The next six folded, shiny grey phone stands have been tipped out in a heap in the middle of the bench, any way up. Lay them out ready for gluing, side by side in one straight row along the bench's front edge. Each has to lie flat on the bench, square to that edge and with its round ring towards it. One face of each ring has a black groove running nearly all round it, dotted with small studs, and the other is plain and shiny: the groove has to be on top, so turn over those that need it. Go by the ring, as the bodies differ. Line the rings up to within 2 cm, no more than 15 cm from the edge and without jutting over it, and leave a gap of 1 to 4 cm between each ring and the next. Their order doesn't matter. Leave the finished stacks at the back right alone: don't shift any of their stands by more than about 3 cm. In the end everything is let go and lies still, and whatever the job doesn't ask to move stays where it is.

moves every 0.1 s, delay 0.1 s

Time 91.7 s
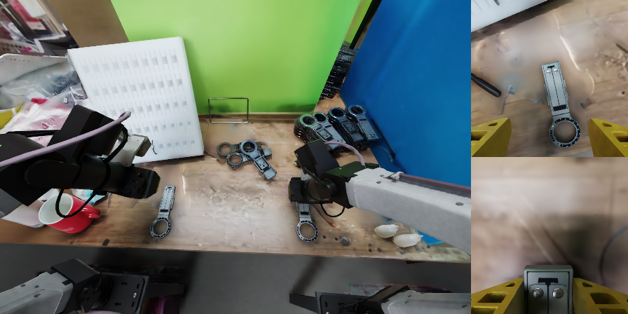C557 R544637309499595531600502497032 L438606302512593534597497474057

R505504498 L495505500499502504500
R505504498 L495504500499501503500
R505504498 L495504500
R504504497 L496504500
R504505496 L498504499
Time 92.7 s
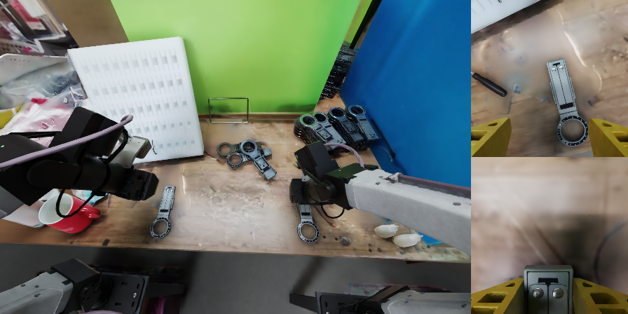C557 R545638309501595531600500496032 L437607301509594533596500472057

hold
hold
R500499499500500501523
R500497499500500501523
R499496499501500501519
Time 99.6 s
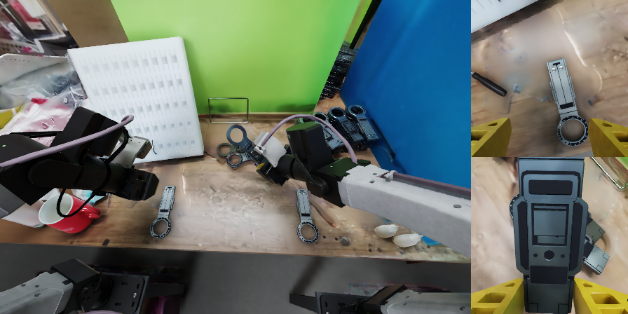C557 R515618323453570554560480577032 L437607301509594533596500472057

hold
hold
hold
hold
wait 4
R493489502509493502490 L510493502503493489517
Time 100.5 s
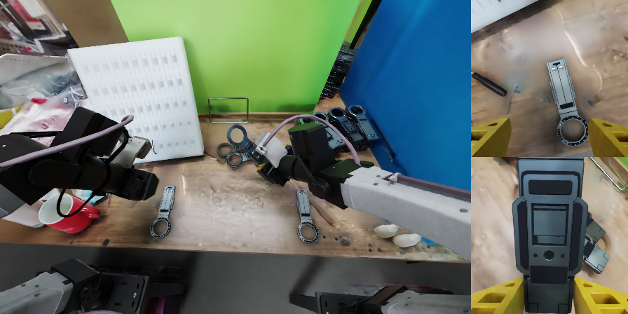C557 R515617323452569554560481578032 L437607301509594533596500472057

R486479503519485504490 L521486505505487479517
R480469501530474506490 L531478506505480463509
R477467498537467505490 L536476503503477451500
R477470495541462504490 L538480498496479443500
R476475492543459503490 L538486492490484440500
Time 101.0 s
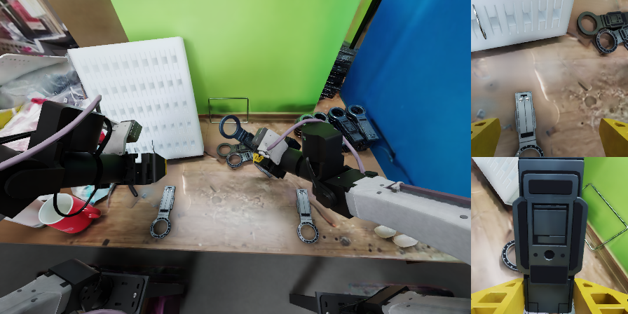C557 R510604326434539564546455576032 L446598308535579550593466489074

R474485490542457502490 L539488490484491440500
R473493487541456501490 L540488488480498440500
R471492488541456501490 L539489487477505444500
R470484492542458503490 L537492484475510448500
R471489493532467503490 L535496484473515456500
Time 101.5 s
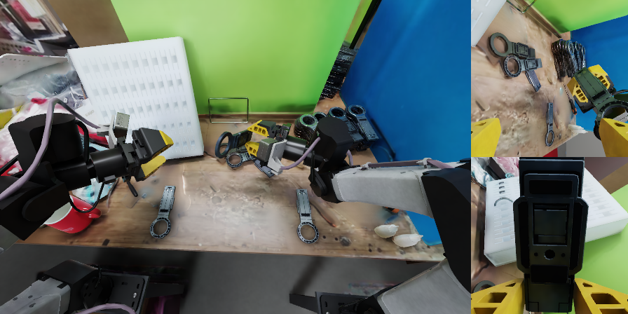C557 R503593326406500535517414548032 L460587312576538553545411500074

R473501494520476501490 L533502484471518463500
R482508496508486499490 L535506486472518472500
R488509499502493499490 L538509486473518479500
R491507501500496499490 L539514486477517489500
R492507504 L537518488480515496500
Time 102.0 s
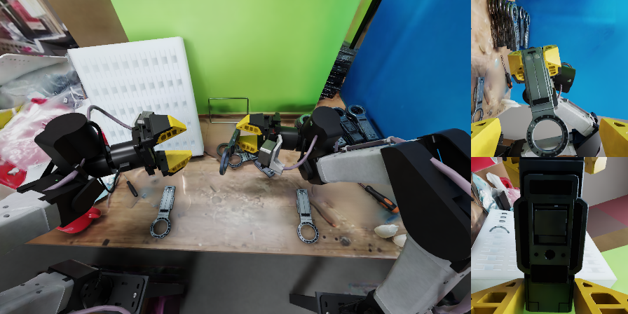C557 R498590324401493510509405528032 L473582312594510532505401515074

R492507505 L525510491488511499500
R492508505 L514498494496507498500
R494507504 L507495494500504498500
R496505503 L506498494500504499500
R498502503 L505500494499504500500
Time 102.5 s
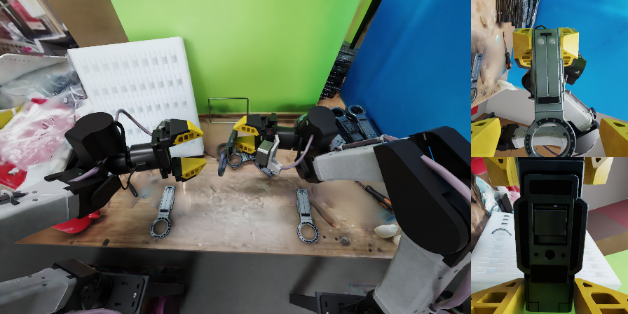C557 R496592324401494508508404528032 L480585310597512523505404528074

R499501503 L505500494500504500500
R500500502 L504499495
L503500496
L501500498
hold
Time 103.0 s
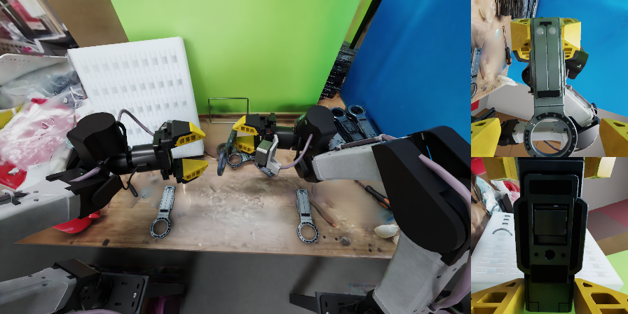C557 R496592325400494508508405529032 L481585309597511520505404528074

hold
hold
hold
hold
hold
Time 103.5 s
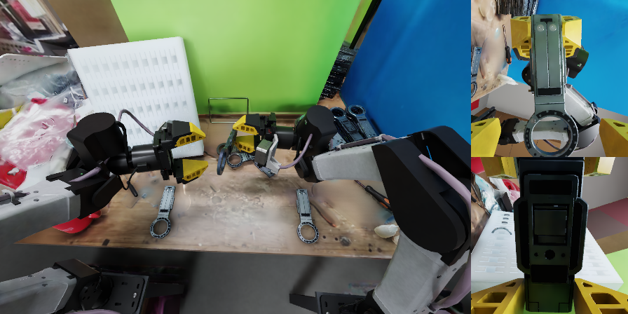C557 R496592325401494508508405529032 L481585309597511520506404528074

L496500491500501500500
L491500482499502500500
L500500486499504501500
L510502492499506501500
L520507506498504501500
L527503515499503500500
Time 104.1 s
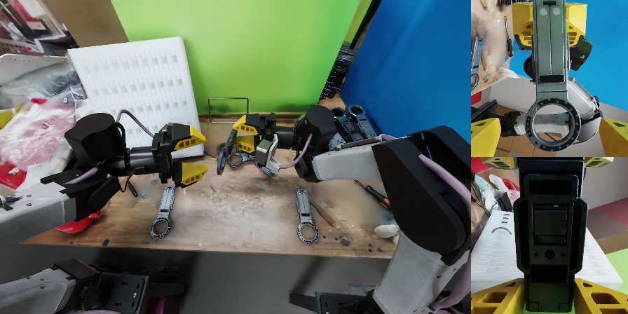C557 R496592325401494508508405529032 L482585306598513515508405529074

L525501514499502500500
L521501510498502501500
L515501506
L512501505498501500500
L507502504
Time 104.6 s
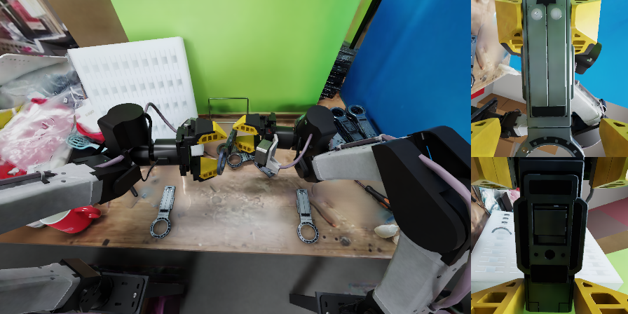C557 R496592325401494508508405529032 L492586309599513508511405529074

L503502503
L501500502
L501499502
L501499502
L501499502
L501500502499498500482
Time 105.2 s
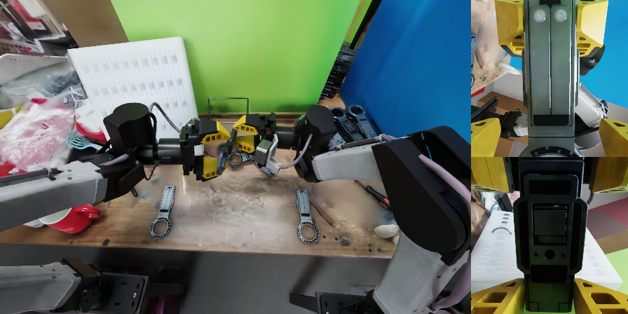C557 R496592325401494508508405529032 L493586309599514507511405530074

L501500502499498500482
L501500501500499500460
L500500501500499500460
L500500500500500500460
L500500500500500500470
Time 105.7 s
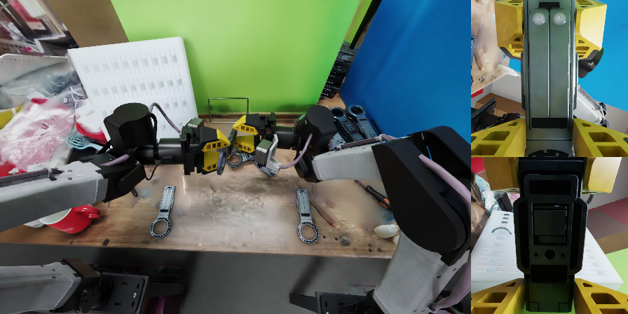C557 R496592325401494508508405529032 L493586309599514509510405531032

L501500500500500500470
L501500500500500500470
L500500500
hold
R500500500500500500518
R500500500500500500518
R500500500500500500515
hold
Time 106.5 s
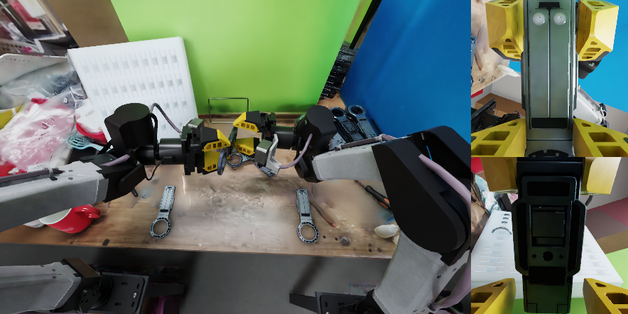C557 R496592325401494509508405529048 L493586310599514509511406531032

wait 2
R514498499496506499500 L488498498501497501490
R528496499491512499500 L476497496501494502490
R537490494479524499500 L473504493500492509490
R541483495469536500500 L474512490500490516490
R539484494464542501509 L481525488503491524490
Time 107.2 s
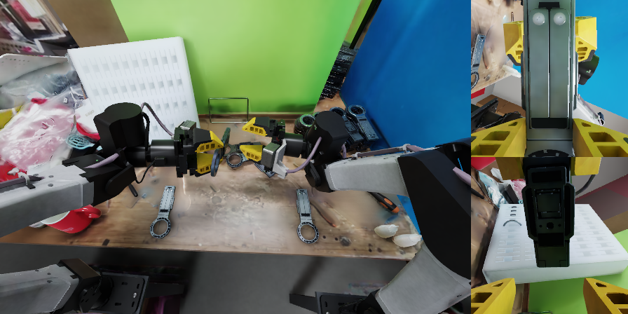C557 R502593322403501522510412546048 L489587307597521512515409538032

R539489497463546501510 L486528490507492529490
R538498498463546501505 L492530491513497535490
R537503498465545502500 L495530493516500539490
R538505498467544502500 L495533495520504542490
R538508496467543502500 L495539497520506545490
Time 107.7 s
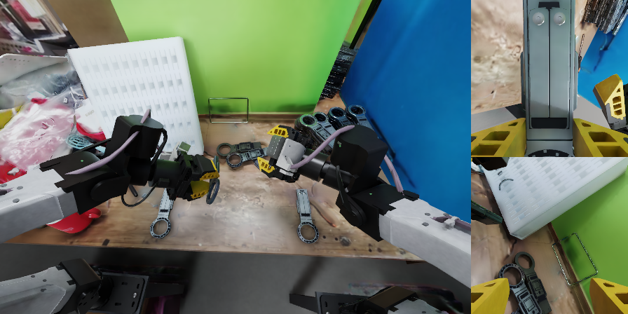C557 R513590316423525559536440572057 L484602299580559514549424542032

R539507495468543502500 L493548498520509548490
R538497497472543503500 L492551498520512550490
R538490497474544504500 L491551499522515549490
R538491494473544504500 L492550500522518548490
R541496489471546504500 L491544503519515537490
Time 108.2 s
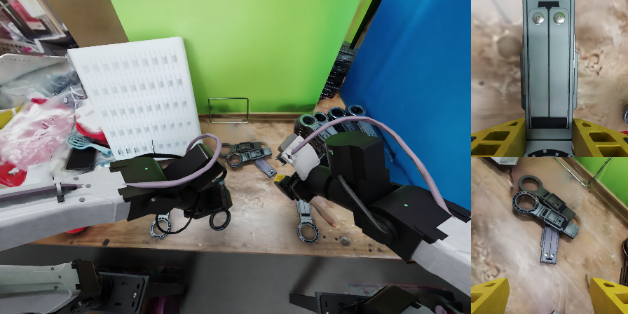C557 R526600308460565565569475568057 L485621291536592517591461517032

R542500486470547504500 L491538506516511527490
R546507482471545504500 L490528508511506518490
R549510480474542504500 L490523507506503514490
R542506484486529504500 L490518506503501511490
R530502490496516504500 L493513505502501508490
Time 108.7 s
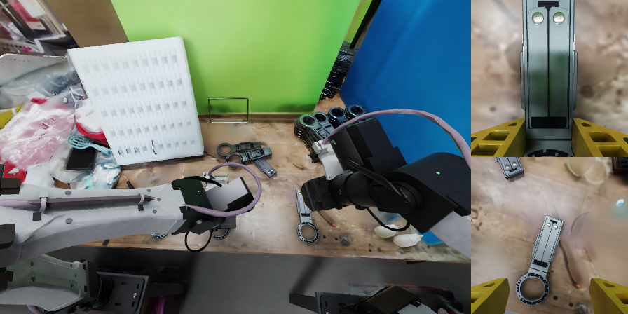C557 R547605297495593536597496523057 L484638290506596527600495498032

R514499495501506504500 L496506505502501505490
R506502494500502503500 L497503504502501503490
R500504496 L496502503502501503490
R500504496 L496502503502501503490
R499503497 L495502503502501503490
